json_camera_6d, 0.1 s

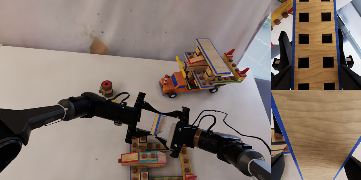R 96 128 635, -68 -11 73, 27 -96 10, 78. L 65 108 593, 93 29 23, 28 -96 8, 63. Camera 733, 0 -61 -79
{"right": {"position": [0.096, 0.128, 0.635], "rotation": [-0.684, -0.268, -0.678, 0.272, -0.957, 0.104], "gripper": 0.078}, "left": {"position": [0.065, 0.108, 0.593], "rotation": [-0.246, 0.006, 0.969, 0.283, -0.956, 0.077], "gripper": 0.063}}

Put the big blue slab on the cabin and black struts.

{"right": {"position": [0.096, 0.123, 0.635], "rotation": [-0.683, -0.260, -0.683, 0.271, -0.958, 0.093], "gripper": 0.079}, "left": {"position": [0.065, 0.108, 0.593], "rotation": [-0.246, 0.004, 0.969, 0.284, -0.956, 0.076], "gripper": 0.023}}
